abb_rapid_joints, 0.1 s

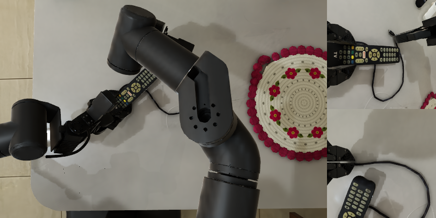R joints -86 -15 113 -61 122 -58 -34, 516 -139 17, 0 0 -100, -92 40 0, 4. L joints -49 33 -83 -112 80 41 41, 371 -64 24, 42 -46 -78, -73 -68 1, 48. Camera 305 -158 902, 4 -4 -100, -1 -100 4
T_ROB_R: MoveAbsJ [-86.5,-14.8,113.1,-61.0,122.5,-57.6,-33.8], vmax, fine, tool0;
T_ROB_R: g_MoveTo 4.2;
T_ROB_L: MoveAbsJ [-49.2,33.1,-82.9,-111.9,79.6,41.2,40.9], vmax, fine, tool0;
T_ROB_L: g_MoveTo 47.8;

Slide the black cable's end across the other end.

T_ROB_R: MoveAbsJ [-87.0,-14.2,112.2,-65.7,120.9,-59.8,-30.1], vmax, fine, tool0;
T_ROB_R: g_MoveTo 0.0;
T_ROB_L: g_MoveTo 4.4;
